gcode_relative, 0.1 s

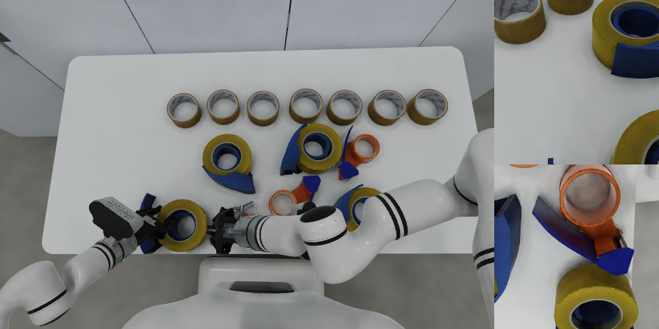R 184 119 172, 5 57 -82, -100 8 0, 0. L 226 260 65, 46 -27 -84, -52 -85 -1, 28. Camera 159 17 849, 24 4 -97, 1 -100 -4

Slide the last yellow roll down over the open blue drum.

T2 G91 G1 X-0.1 Y0.0 Z-1.4 A-0.1 B-0.1 C-0.1 S40.7
